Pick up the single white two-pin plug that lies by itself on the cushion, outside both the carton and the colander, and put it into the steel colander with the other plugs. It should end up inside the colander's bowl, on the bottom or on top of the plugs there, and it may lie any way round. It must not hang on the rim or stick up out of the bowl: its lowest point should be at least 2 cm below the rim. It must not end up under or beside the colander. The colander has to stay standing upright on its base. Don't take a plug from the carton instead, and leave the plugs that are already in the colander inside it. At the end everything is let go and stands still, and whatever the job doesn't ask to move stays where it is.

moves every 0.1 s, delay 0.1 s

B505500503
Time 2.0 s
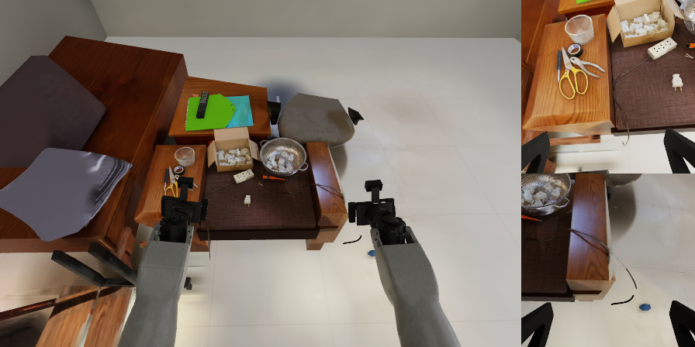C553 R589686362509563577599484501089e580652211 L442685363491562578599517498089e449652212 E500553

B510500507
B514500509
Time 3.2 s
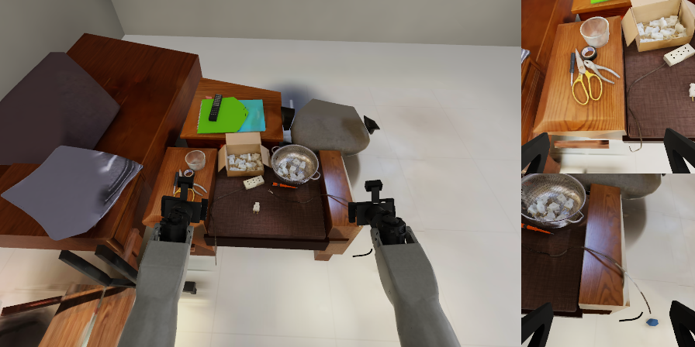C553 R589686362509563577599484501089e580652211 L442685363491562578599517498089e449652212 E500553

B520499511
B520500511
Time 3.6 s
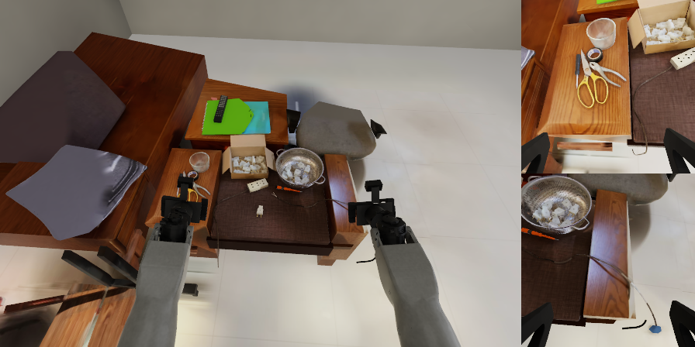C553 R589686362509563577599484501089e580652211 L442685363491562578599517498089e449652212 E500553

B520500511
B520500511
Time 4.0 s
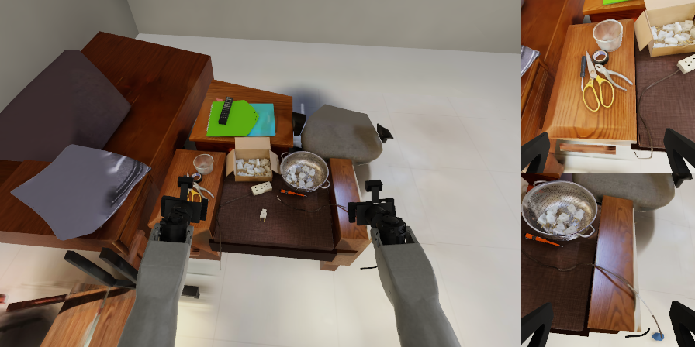C553 R589686362509563577599484501089e580652211 L442685363491562578599517498089e449652212 E500553

B519501511
B519501511
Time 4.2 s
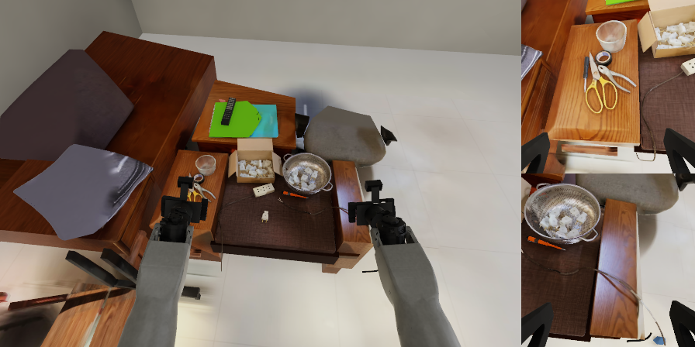C553 R589686362509563577599484501089e580652211 L442685363491562578599517498089e449652212 E500553

B520501511
B520501511
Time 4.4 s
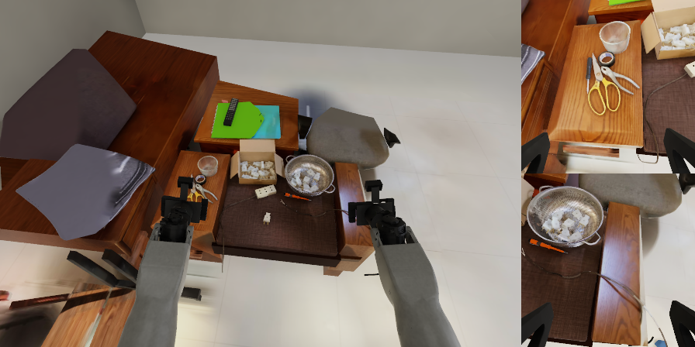C553 R589686362509563577599484501089e580652211 L442685363491562578599517498089e449652212 E500553

B520501511
B520501511
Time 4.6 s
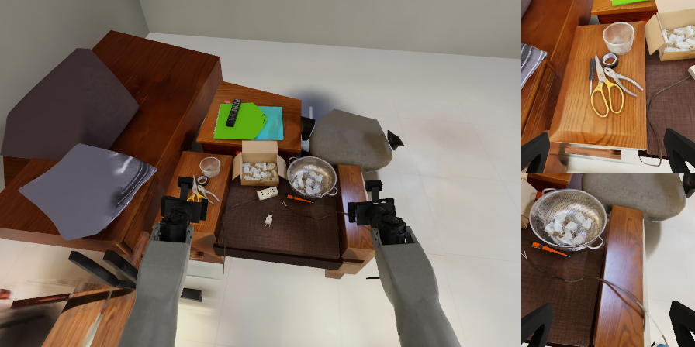C553 R589686362509563577599484501089e580652211 L442685363491562578599517498089e449652212 E500553

B520501511
B520501511
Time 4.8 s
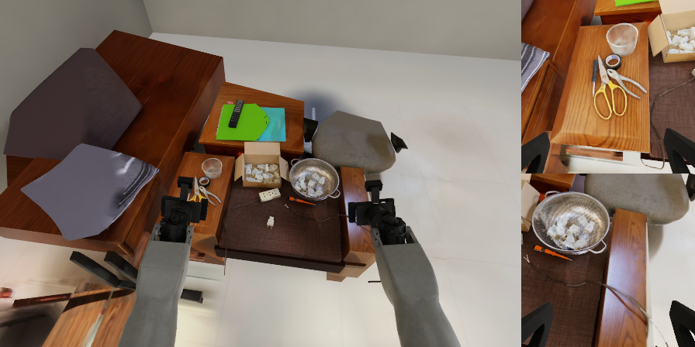C553 R589686362509563577599484501089e580652211 L442685363491562578599517498089e449652212 E500553

B520501512
B520501512
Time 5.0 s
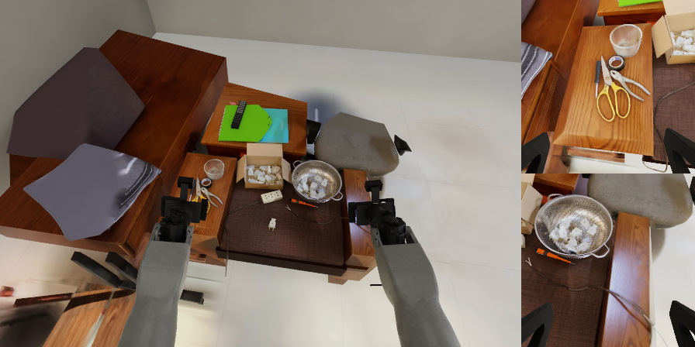C553 R589686362509563577599484501089e580652211 L442685363491562578599517498089e449652212 E500553

B520501511
B520501511
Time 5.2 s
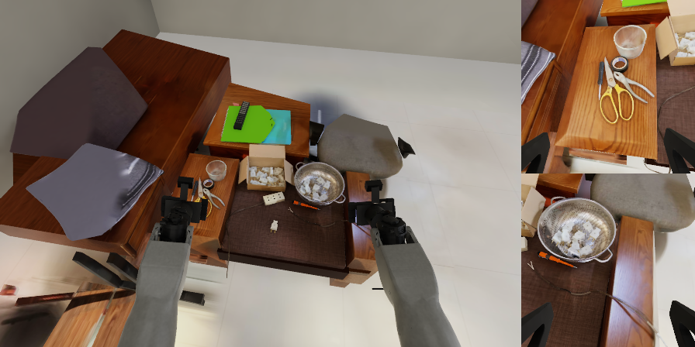C553 R589686362509563577599484501089e580652211 L442685363491562578599517498089e449652212 E500553

B520501511
B520501511
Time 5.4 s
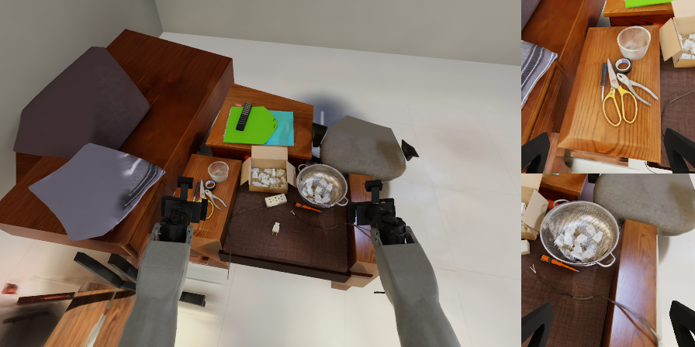C553 R589686362509563577599484501089e580652211 L442685363491562578599517498089e449652212 E500553

B520501511
B520501511
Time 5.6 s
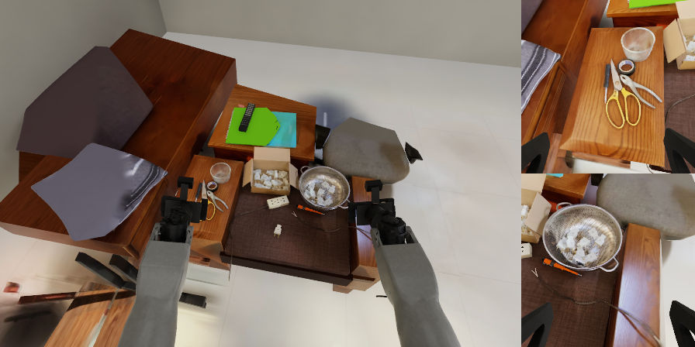C553 R589686362509563577599484501089e580652211 L442685363491562578599517498089e449652212 E500553

B520501511
B520501511
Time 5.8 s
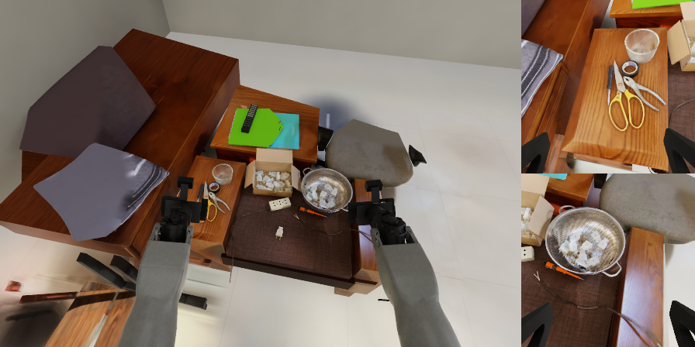C553 R589686362509563577599484501089e580652211 L442685363491562578599517498089e449652212 E500553

B520501511
B520501511
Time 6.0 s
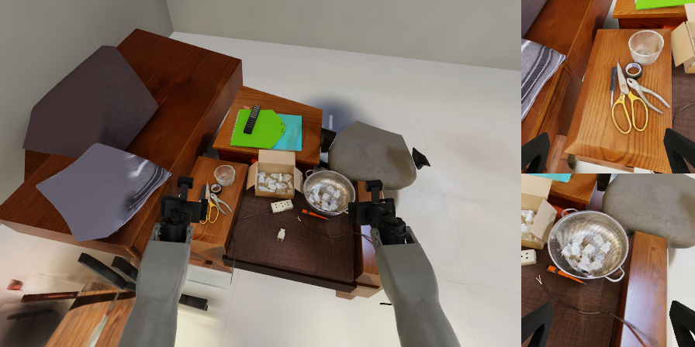C553 R589686362509563577599484501089e580652211 L442685363491562578599517498089e449652212 E500553

B520501511
B520501511
